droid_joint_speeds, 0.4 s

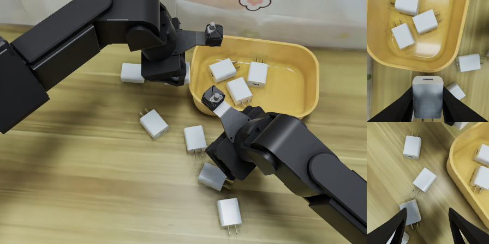R joints -31 31 52 -109 -42 -3 72, 394 -66 90, 32 39 -86, 79 -61 2, 60. L joints 62 -16 -67 62 58 -43 -70, 517 25 101, 4 -31 -95, -99 -11 -1, 36. Camera 124 -21 763, 41 4 -91, 9 -100 0

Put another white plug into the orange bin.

[-0.02, -0.05, 0.20, 0.04, 0.05, 0.03, 0.20, 0.38, -0.05, 0.50, 0.14, -0.34, -0.26, 0.77, 0.30, 0.80]
